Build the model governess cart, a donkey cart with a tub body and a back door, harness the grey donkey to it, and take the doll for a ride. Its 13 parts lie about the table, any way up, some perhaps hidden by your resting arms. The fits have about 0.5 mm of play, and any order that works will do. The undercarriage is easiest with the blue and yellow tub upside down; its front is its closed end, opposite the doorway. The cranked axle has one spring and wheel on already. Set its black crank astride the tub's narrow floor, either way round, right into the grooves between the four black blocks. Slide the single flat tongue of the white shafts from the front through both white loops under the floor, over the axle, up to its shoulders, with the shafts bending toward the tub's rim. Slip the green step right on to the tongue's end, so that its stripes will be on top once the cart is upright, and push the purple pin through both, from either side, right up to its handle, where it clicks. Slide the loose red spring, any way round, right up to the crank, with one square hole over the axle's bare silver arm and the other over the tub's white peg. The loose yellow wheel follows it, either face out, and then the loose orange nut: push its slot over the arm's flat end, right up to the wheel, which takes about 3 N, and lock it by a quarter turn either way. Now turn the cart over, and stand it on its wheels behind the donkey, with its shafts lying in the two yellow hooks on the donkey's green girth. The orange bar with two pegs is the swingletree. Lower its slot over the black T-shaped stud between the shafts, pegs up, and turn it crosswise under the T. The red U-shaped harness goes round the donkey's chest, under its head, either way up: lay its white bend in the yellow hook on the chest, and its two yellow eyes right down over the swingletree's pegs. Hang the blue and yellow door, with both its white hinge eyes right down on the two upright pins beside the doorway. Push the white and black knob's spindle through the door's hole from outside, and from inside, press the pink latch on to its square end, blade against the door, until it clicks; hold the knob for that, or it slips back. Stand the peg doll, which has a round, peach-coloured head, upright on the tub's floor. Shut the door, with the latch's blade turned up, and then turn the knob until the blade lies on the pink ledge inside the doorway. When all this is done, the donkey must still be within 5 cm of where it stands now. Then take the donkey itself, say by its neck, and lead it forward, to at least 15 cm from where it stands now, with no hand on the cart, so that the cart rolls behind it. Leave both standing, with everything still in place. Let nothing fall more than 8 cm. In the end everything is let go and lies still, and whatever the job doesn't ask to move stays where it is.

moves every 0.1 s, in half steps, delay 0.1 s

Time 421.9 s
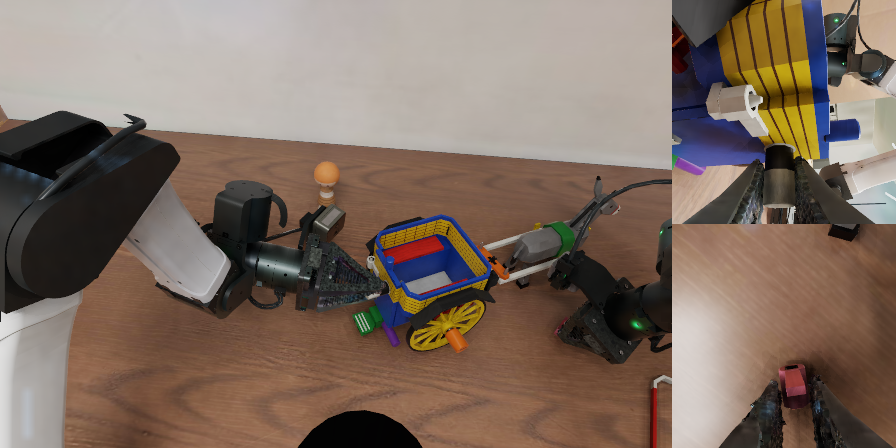C545 R588639333478592531578497563015 L518616334598511483507403477016

R497512492
R497512492
R497510492496500502505
R497510492
R497512492
R497510492
R497510492
R497512492
R497510492
R497510492
R498504496498500500500
R500498500
R500498500500500500514
hold
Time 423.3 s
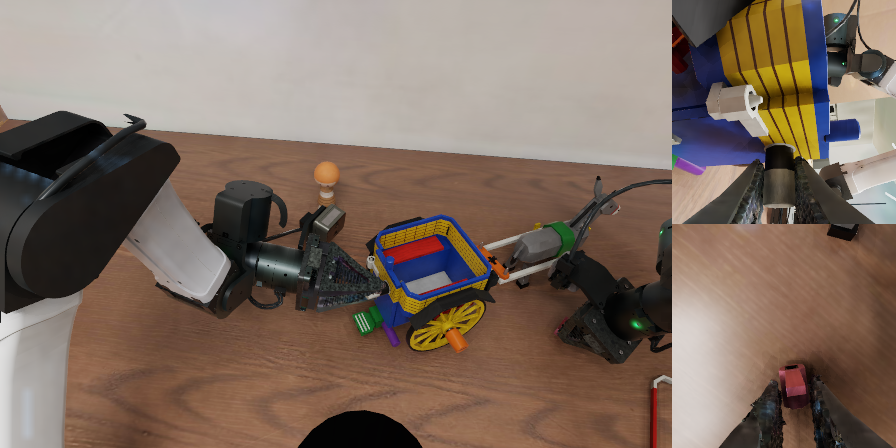C545 R588639333478592531578497563017 L518616334598511483507403477016

R500498500500500500496
R502496500500500500490
hold
R502496502
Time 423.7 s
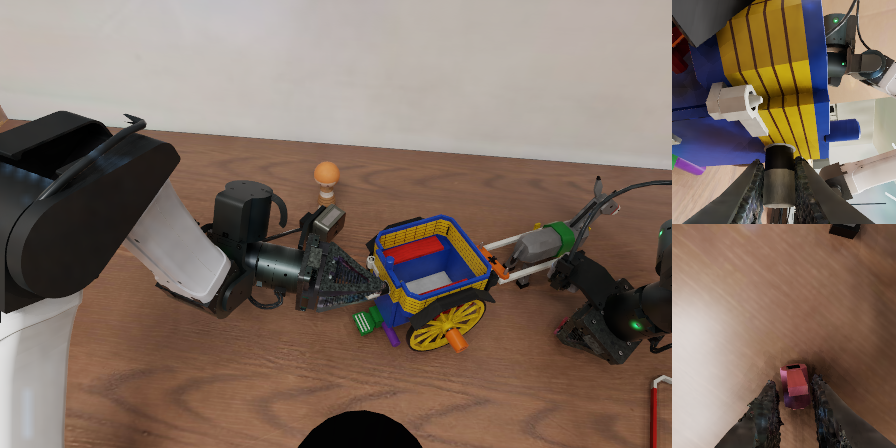C545 R588639333478593531578498562017 L518616334598511483507403477016

R502496502
R502496502
R502496504502500498506
R502496504502500498506
